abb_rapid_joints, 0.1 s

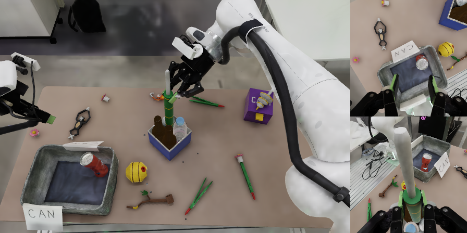R joints 32 20 -16 -82 60 77 -108, 477 0 326, -53 68 -51, 79 61 -1, 30. L joints -4 -37 4 -130 -14 104 34, 399 350 349, 19 -29 -94, -51 -85 15, 55. Camera 28 -5 952, 51 -2 -86, -2 -100 0
T_ROB_R: MoveAbsJ [32.2,20.3,-15.6,-82.1,60.0,77.4,-108.2], vmax, fine, tool0;
T_ROB_R: g_MoveTo 29.7;
T_ROB_L: MoveAbsJ [-3.8,-37.5,4.2,-129.6,-13.9,103.7,33.6], vmax, fine, tool0;
T_ROB_L: g_MoveTo 55.4;

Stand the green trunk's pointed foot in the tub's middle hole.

T_ROB_R: MoveAbsJ [32.3,20.4,-15.4,-84.0,59.6,78.9,-110.0], vmax, fine, tool0;
T_ROB_R: g_MoveTo 0.0;
T_ROB_L: g_MoveTo 54.6;
